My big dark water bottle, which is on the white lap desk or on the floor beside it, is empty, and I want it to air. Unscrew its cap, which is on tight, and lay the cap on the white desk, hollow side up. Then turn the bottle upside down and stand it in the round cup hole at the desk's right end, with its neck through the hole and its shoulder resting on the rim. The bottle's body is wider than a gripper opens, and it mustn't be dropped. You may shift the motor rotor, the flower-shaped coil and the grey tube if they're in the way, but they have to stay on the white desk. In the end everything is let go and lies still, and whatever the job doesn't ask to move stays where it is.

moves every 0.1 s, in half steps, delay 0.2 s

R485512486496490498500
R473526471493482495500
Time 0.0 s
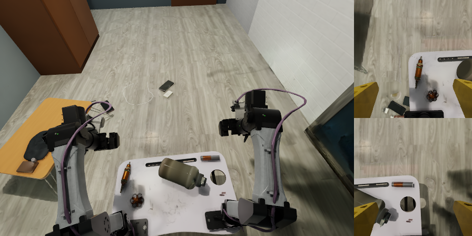C552 R561648345497588547600500506095 L422650331498590543599497510094

R457538453487470492500
R448538442489460493500
R461522451493468493500
R462526447491466493500
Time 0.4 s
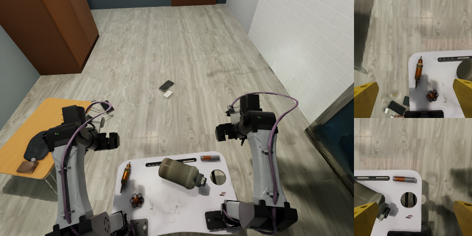C552 R554654340493591540598498520095 L422650331498590543599497510094

R456532445489462493500
R449542436485454490500
R450544432483450490500
R453540434485450490500
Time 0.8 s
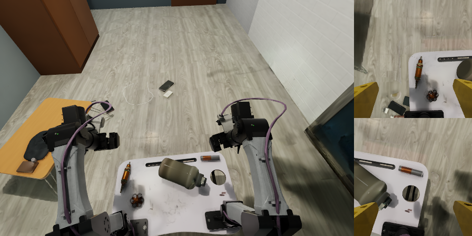C552 R547660332489594533592497539095 L422650331498590543599497510094

R457542435485450490500
R459542435485450490500
R461542437487450490500
R463546439487450490500
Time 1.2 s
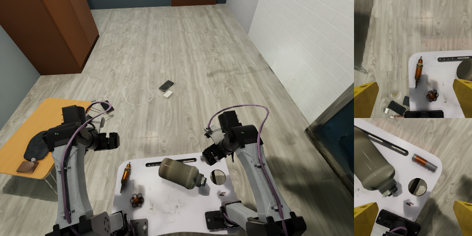C552 R540667325486596525581496559095 L422650331498590543599497510094

R464548442487450490500
R468556448489452491500
R473556459493456493500
R479544469494466495500
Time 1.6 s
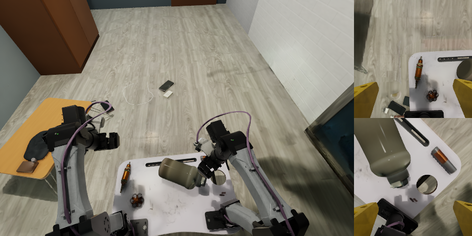C552 R533675317486598513562498578095 L422650331498590543599497510094

R484536478498472496500
R488530484500478498500
R490530483498480498500
R494526485498484498500
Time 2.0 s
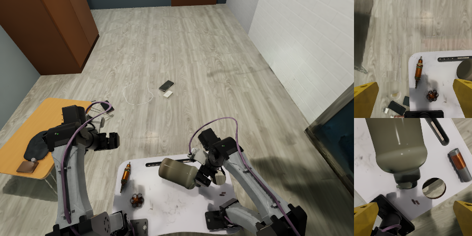C552 R529684313487599508549499587095 L422650331498590543599497510094

R493518487498486498500
R495516487498488498500
R497514488498488498500
R498516486496488498500
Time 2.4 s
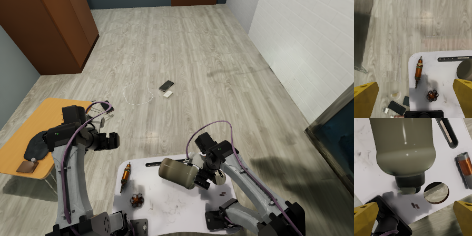C552 R528688312487599507544499590095 L422650331498590543599497510094

R498516486496488498500
R498514486496490498500
R499508488496492498500
R501504490
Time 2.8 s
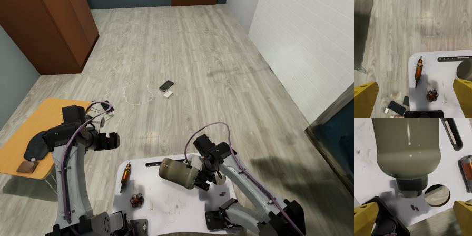C552 R527690311487599507540499592095 L422650331498590543599497510094

R503502490
R503502488
R503502488
R505502489
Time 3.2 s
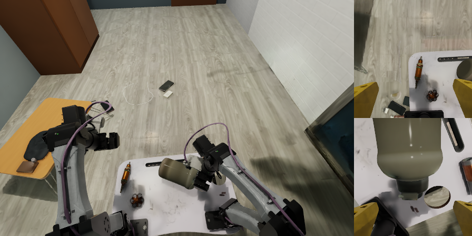C552 R527690311487599507539499592095 L422650331498590543599497510094

R505502489
R505502489
R503502490
R503502492
R501500494
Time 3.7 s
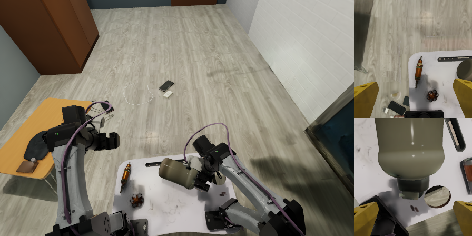C552 R528690310488599506538499593095 L422650331498590543599497510094

R500500498
hold
hold
hold
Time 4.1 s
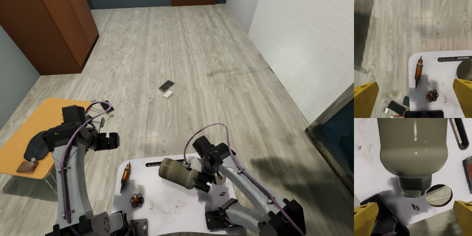C552 R528690310489599505538500593095 L422650331498590543599497510094

R498520502
R496540502502500502500
R491556505
R486554513506498505500
R482544520509498507500
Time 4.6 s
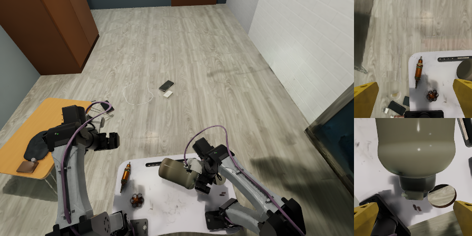C552 R529697308491600501537502593095 L422650331498590543599497510094

R481526522509500507500
R482522520509500507500
R484518520507500507500
R486522515505500507500
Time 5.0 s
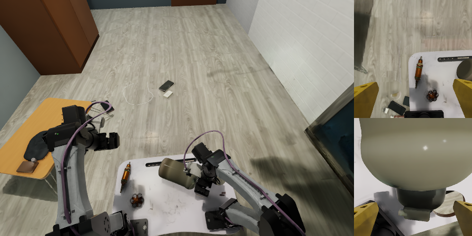C552 R528702308490599503536501593095 L422650331498590543599497510094

R486520513506500505500
R486518513506500505500
R486516513506502505500
R488516515504502504500
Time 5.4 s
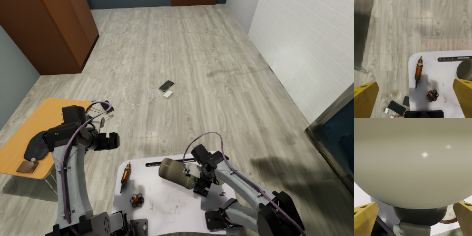C552 R527706309489599503536501593095 L422650331498590543599497510094

R488514513504502504500
R488508513504502504500
R491504511504502504500
R491500509504502504500
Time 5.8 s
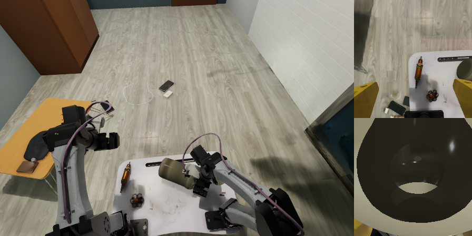C552 R527708309489599503535501593095 L422650331498590543599497510094

R493500507
R493500505
R493500505
R493500505
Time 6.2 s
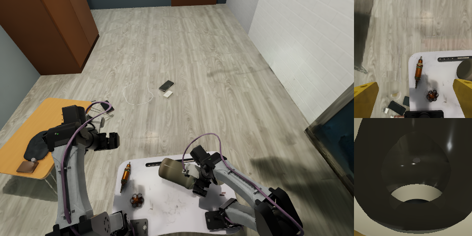C552 R526709310489599504535500594095 L422650331498590543599497510094

R496498504
R496500502
hold
hold
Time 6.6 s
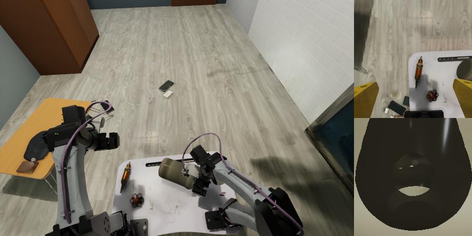C552 R526708310488599505536500593095 L422650331498590543599497510094

hold
hold
hold
R500500498500500500460
R500500500500500500460
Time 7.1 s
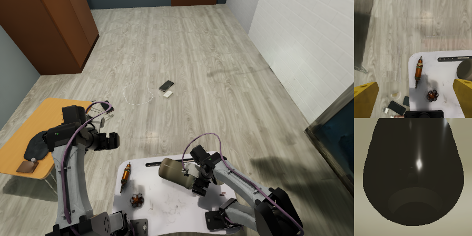C552 R526708310487599505536500593085 L422650331498590543599497510094

R500500500500500500460
R500500500500500500460
R500500500500500500460
R500498500500500500460
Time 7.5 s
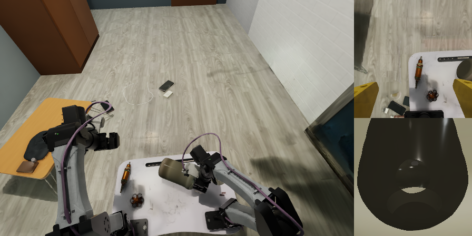C552 R526709310487599505536500593064 L422650331498590543599497510094

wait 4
R492476503500496500490
R483454506500494500490
R470424513500490500490
R461402520504486502490
R448388530507486507490
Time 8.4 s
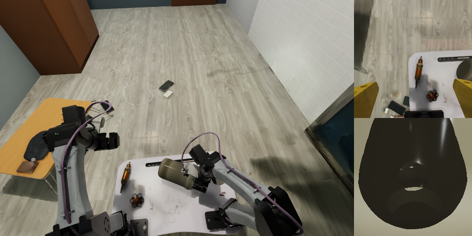C552 R525704309491600500534503594064 L422650331498590543599497510094

R441382538511486511490
R440384535511486511490
R440388531509486511490
R444386528509488511490
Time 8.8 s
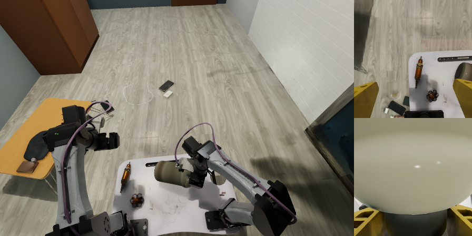C552 R518690313492600499527503596064 L422650331498590543599497510094

R451384525509490511490
R464382518507492509490
R473378511505494509490
R483410506505496509490
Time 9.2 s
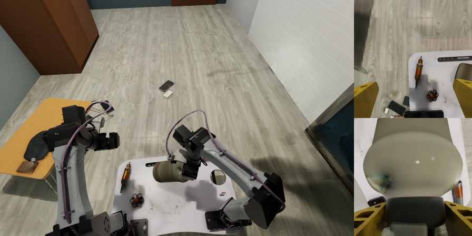C552 R511676316491600500523502597064 L422650331498590543599497510094

R492442501505496509490
R496470498505498509490
R494476501505498509490
R489474505507498511490
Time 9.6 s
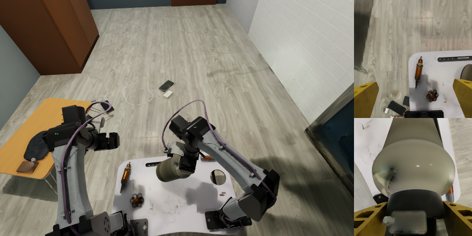C552 R511668316492600499522503597064 L422650331498590543599497510094

R485474508511498513490
R485476510511498513490
R485478508509498511490
R489484507507498509490
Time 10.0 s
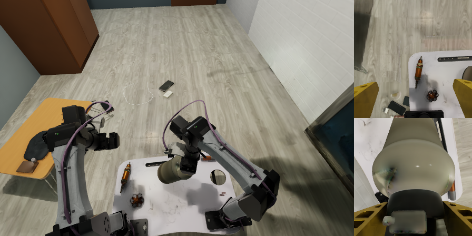C552 R511667316492600499522503597064 L422650331498590543599497510094

R492488503505498509490
R494494499503498506490
R498496498
hold
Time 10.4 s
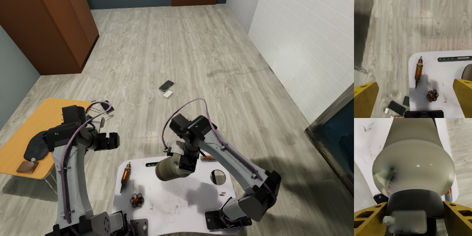C552 R509665317488599502521501598064 L422650331498590543599497510094

hold
R500504502
R500504502
R500504502
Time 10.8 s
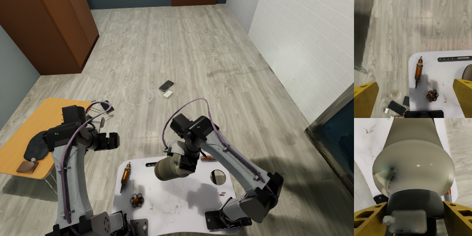C552 R509665317487599503521500598064 L422650331498590543599497510094

R500504500
R500504500
R500504500
R500504500
R500504502494516501490
R500502504490532503490
R499502506485544504490
R499502508483552506490
R499500512483556506490
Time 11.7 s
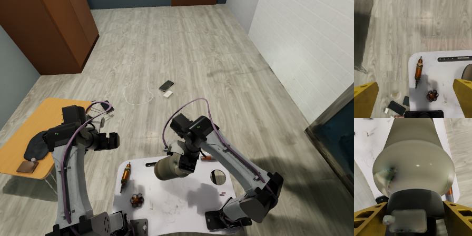C552 R509665317485599502528503596064 L422650331498590543599497510094

R496500514481558506490
R494500513481558506490
R494498513481558508490
R494494513481558508490
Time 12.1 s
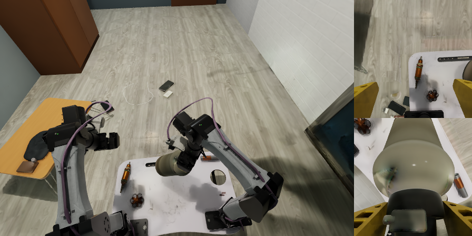C552 R509665318482598498555512583064 L422650331498590543599497510094

R494494515481558508490
R492494515481558508490
R492492515481558508490
R492492515481558508490
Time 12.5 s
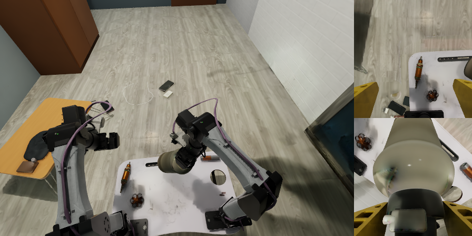C552 R510665319479598495572519567064 L422650331498590543599497510094

R490490517481556508490
R490492517481556508490
R490492519481556508490
R492492517479556508490 L520514500509508493500
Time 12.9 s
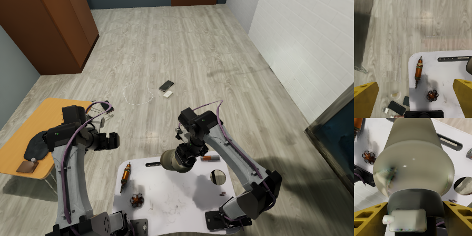C552 R509665320474596493588526540064 L422650331498590543599497510094

R492492519479556506490 L542526499518518486500
R492494519477556505490 L565536497527528479500
R492494519477556505490 L576526505537534476500
R492494517477556505490 L581520513543540477500
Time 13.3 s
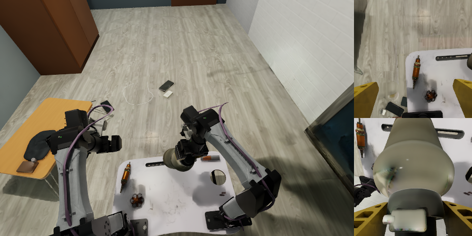C552 R509665321471595491594530517064 L426656329505590544599492506094

R492494517477556503490 L582518520545542475500
R492494517477554503490 L582518522545544475500
R492494517475554503490 L582516520547546475500
R494494517475554503490 L584512520549548477500
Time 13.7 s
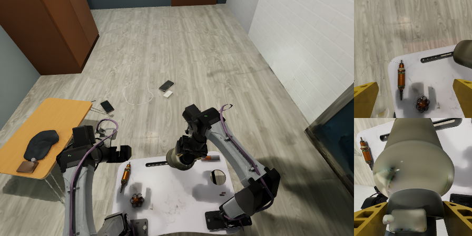C552 R509665322467594489594532489064 L438664328524580554597479488094

R494496517474554501490 L583510518549548477500
R496496518474554501490 L581506515549548479500
R496498516472554501490 L579506513549550479500
R496498514472554501490 L579504513547550479500
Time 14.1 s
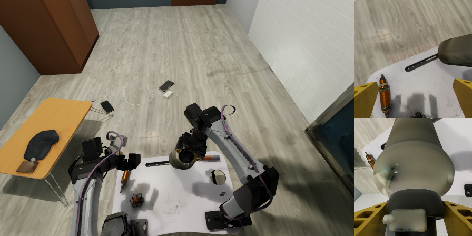C552 R508665324464592488588529462064 L449672329544567560589472465094

R497498512472554499490 L577504511547550479500
R497498512470554499490 L575500509547552479500
R497500512468554498490 L574500507547552479500
R499500512466554498490 L572500504547552479500
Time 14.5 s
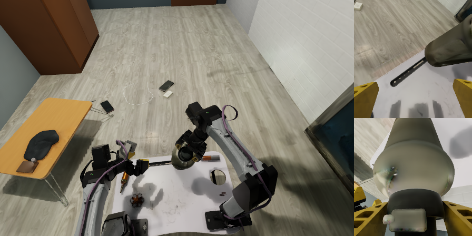C552 R508665325461591487575524439064 L460678329563552557576470443094

R499500510466554498490 L570504502547552479500
R499498508466552498490 L568504500547552479500
R499498506466552498490 L566500500547554479500
R499504506464552498490 L565498497547554479500
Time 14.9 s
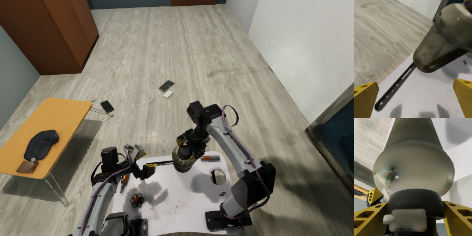C552 R508665327457589486555514418064 L471685329582536545556473421094

R499508506462552496490 L563498495547554479500
R500508502470540497490 L545488495538540484500
R500518496476526497490 L539488492536538484500
R503522494480516498490 L535486492534536486500
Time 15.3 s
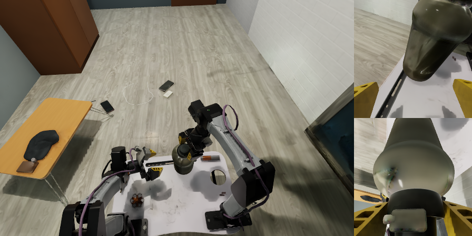C552 R507666329455588486539505408064 L479689329592525531537478410094

R503528490482510498490 L538498488530536485500
R505522489484508498490 L527494489523528489500
R506518487484506498490 L523488493523524489500
R506512487486506498490 L519486492521522488500
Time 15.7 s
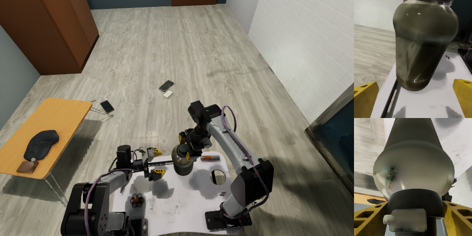C552 R507669330454588486534503406064 L484690329597517520522487403094

R506510487486506498490 L521494492519522490500
R508512485486506498490 L521494492517522490500
R508512485486504496490 L521494494517522490500
R508512483486504496490 L519492496517522490500
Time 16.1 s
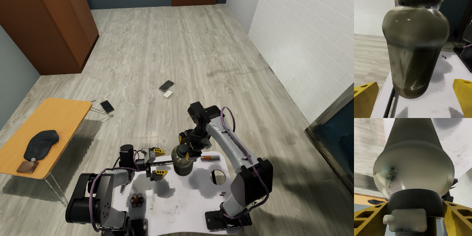C552 R506669330454588487534503406064 L486691328598513514515491402094

R508508483486504496490 L514490498515518492500
R508508483486504496490 L510486497513514493500
R508506483486504496490 L506484497511510495500
R508506483486504496490 L504488496508508497500
